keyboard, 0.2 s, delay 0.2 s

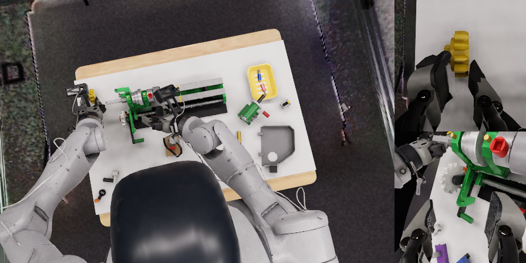R -147 1203 231, -76 54 35, 64 62 45, 58. L -368 1320 306, -17 71 68, 97 1 23, 17. Camera 1361, 0 99 15, 100 0 0

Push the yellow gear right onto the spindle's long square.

L> r16 x17
